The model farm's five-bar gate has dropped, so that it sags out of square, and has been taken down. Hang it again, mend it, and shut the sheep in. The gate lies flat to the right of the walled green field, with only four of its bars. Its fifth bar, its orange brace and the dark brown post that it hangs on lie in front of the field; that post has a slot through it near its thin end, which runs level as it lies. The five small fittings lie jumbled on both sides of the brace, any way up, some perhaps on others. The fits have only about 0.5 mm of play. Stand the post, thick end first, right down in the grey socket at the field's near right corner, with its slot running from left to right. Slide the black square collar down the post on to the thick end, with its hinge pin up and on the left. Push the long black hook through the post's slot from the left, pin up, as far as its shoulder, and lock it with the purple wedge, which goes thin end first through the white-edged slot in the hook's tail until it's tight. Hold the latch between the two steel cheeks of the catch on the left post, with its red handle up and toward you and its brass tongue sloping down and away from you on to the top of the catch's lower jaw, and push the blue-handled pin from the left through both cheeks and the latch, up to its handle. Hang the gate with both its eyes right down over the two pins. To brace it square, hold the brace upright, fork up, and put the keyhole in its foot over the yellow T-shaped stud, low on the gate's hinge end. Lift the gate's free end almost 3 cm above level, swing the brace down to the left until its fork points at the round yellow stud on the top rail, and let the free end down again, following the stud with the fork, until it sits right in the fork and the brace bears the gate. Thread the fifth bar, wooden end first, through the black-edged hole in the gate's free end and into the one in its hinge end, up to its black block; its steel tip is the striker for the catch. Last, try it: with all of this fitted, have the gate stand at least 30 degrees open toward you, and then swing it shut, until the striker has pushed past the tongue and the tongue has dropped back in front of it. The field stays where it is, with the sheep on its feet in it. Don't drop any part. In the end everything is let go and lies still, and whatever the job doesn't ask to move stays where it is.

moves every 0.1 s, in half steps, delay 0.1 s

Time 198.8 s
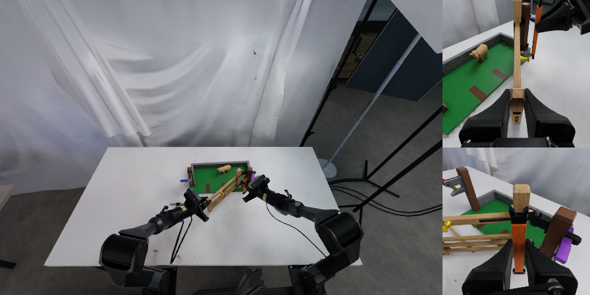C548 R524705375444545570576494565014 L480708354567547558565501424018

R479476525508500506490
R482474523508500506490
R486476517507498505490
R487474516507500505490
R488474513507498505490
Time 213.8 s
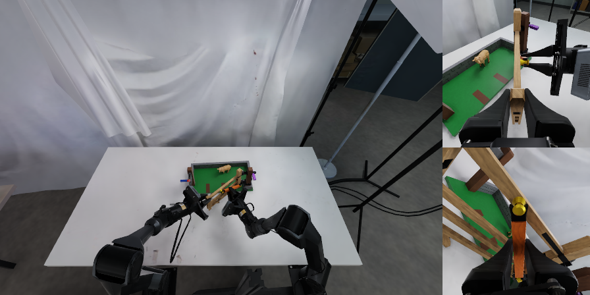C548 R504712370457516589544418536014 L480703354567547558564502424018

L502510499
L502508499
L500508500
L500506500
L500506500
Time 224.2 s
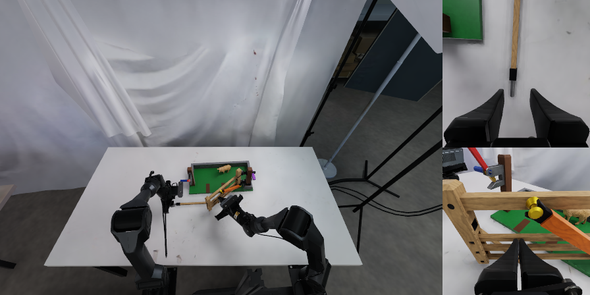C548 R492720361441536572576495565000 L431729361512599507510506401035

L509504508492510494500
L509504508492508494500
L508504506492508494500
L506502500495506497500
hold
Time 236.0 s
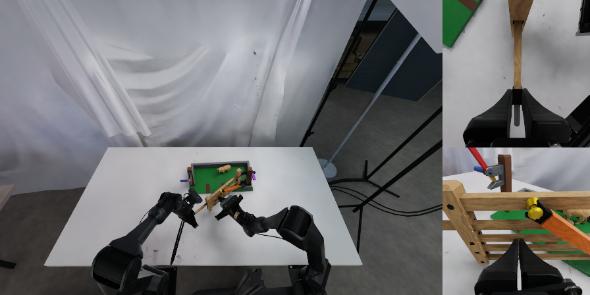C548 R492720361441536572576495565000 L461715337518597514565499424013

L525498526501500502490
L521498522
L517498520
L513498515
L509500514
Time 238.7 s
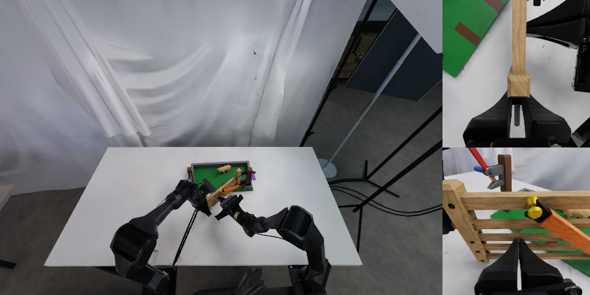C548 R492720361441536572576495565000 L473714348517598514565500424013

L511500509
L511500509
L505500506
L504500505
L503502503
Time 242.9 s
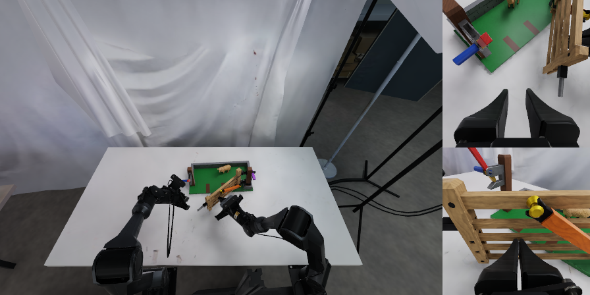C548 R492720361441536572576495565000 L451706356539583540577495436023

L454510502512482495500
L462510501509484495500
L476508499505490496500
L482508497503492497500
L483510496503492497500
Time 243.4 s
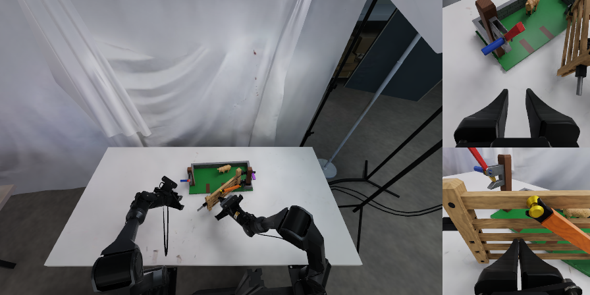C548 R492720361441536572576495565000 L444706358536578551582499443023

L482510494503490497500
L484510493502490496500
L484510493500492497500
L485510494500492497500
L488510495500494497500
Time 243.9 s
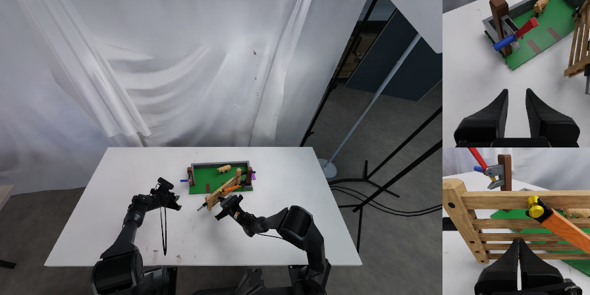C548 R492720361441536572576495565000 L439706358533577555585501448023

L495510494
L499510493
L502508493
L502510493
L502508493
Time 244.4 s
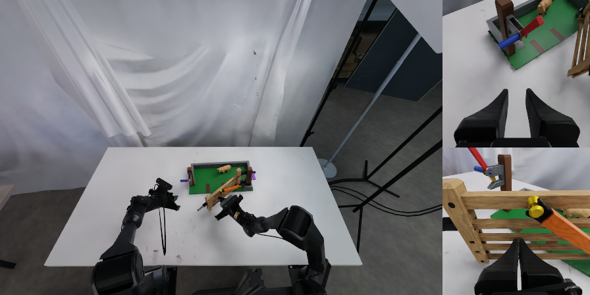C548 R492720361441536572576495565000 L438706358532576557586502449023

L502510493
L503508495
L502506496
L502502499
hold
hold
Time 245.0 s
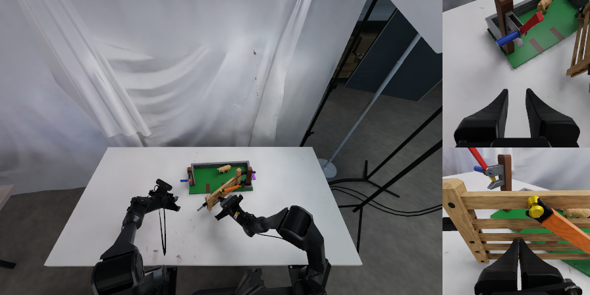C548 R492720361441536572576495565000 L439707357533576556586500449023

R492500509500510500500
R484502521499518498500
R482502531499524498500
R479504531496526498500
R480506530496526498500
R482506528496528498500
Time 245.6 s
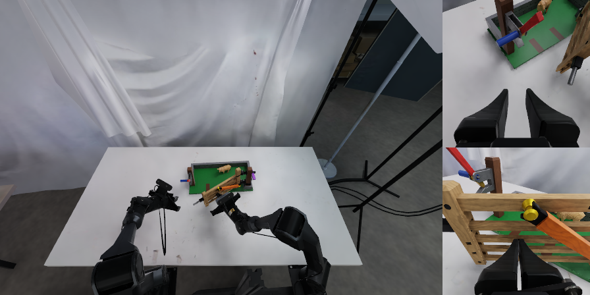C548 R489719367451536579584494555000 L439707357533576556586500449023

R483506527497528500500
R483506527497528500500
R485504529497526500500
R486502530498526501500
R487500532498526501500
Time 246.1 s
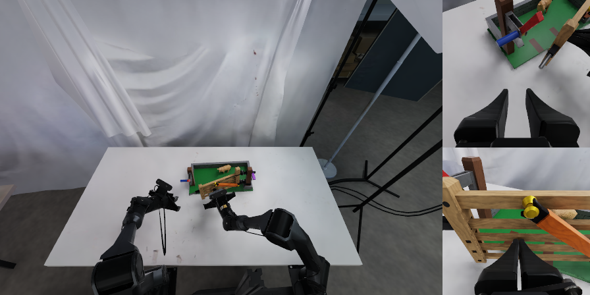C548 R485720374466537587592495538000 L439707357533576556586500449023

R489498530500528500500
R490498529500526500500
R493498526500524500500
R495498522500520500500
R497498518500516500500
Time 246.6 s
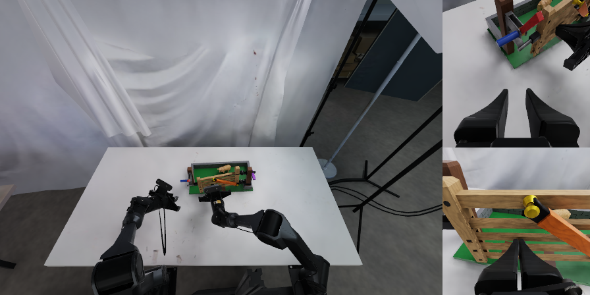C548 R482720381482536591598496521000 L439707357533576556586500449023

R498498513500514500500
R498498513500514500500
R498498513500514500500
R498498513500512500500
R498498513500510500500
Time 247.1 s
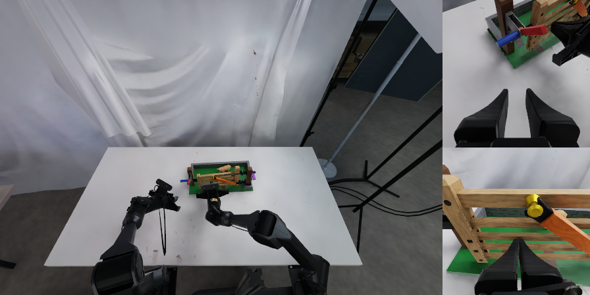C548 R481720384491536593599496511000 L439707357533576556586500449023

R499498508500508500500
R501500507500508500500
R502500509500508500500
R502498509500508500500
R502498509500508500500
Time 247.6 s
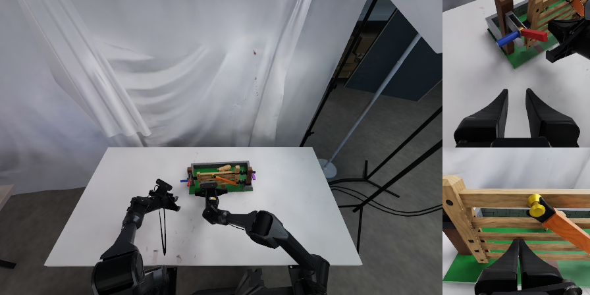C548 R480720385495536593600496507000 L439707357533576556586500449023

R502498509500508500500
R502498509500508500500
R502500506
R502500506
R502498506
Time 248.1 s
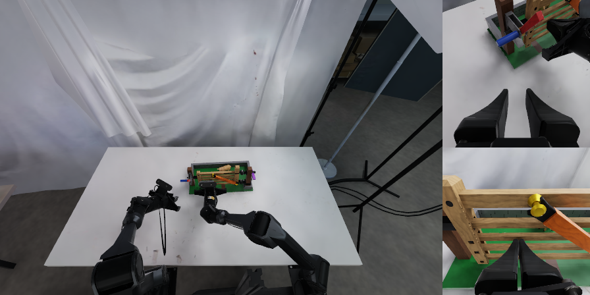C548 R480720386499536593600496503000 L439707357533576556586500449023

R502498506
R502498506
R502500506
R502500506
R502500506
R504500483500496500500
R505500462500492500500
R506490448499492498525
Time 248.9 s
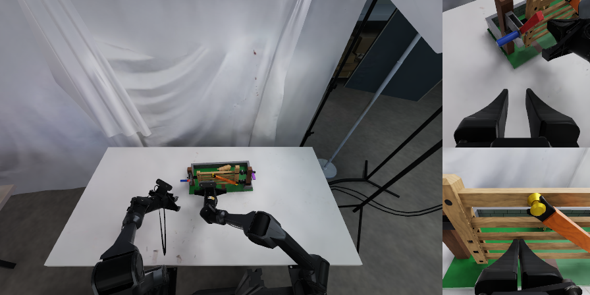C548 R481721386500536593600495502000 L439707357533576556586500449023

R499476446501494502525
R492466447501494502517
R493470461
R501468457501498502526
R503462448501500502526
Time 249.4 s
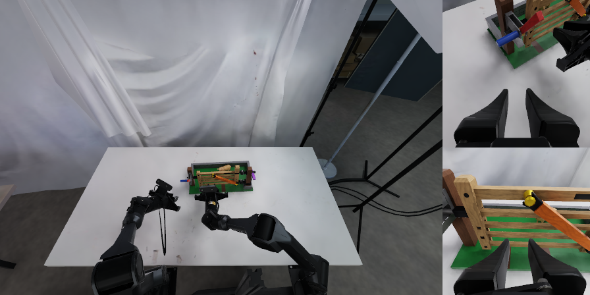C548 R481717378496536593600494506030 L439707357533576556586500450023

R505470456498500501513
R501480470
R501492483
R504496489
R504498489
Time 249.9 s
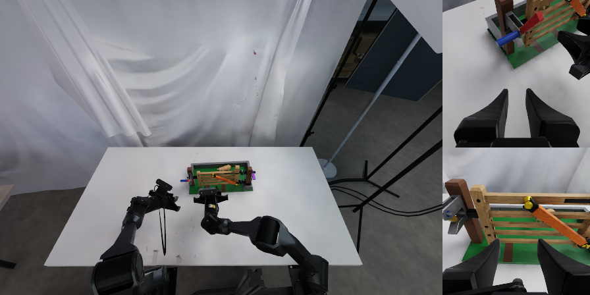C548 R481713373496536593600495506049 L439707357533576556586500450023

R502496490
R502496493
R502496496
hold
hold
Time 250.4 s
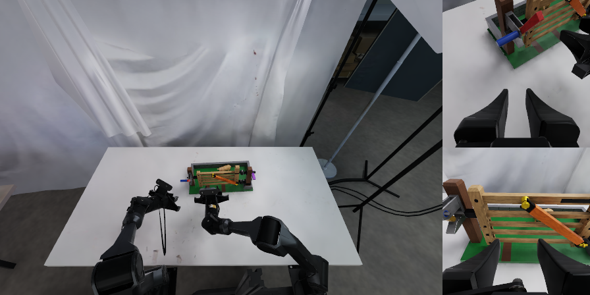C548 R482713372496536593600495506049 L439707357533576556586500450023

hold
hold
hold
hold
hold
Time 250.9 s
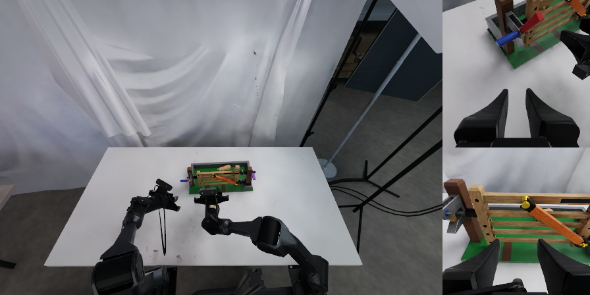C548 R482713372496536593600495506049 L439707357533576556586500450023

hold
hold
hold
hold
hold
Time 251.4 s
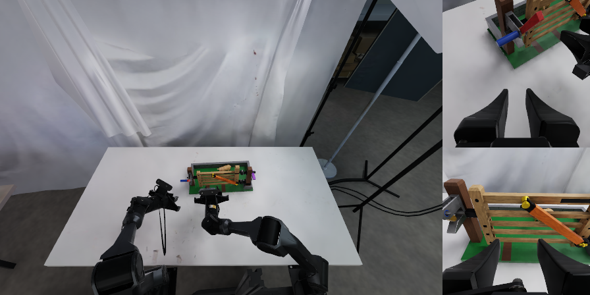C548 R482713372496536593600495506049 L439707357533576556586500450023

hold
hold
hold
hold
hold
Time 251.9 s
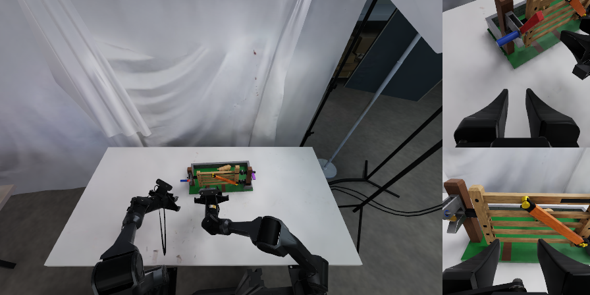C548 R482713372496536593600495506049 L439707357533576556586500450023

done
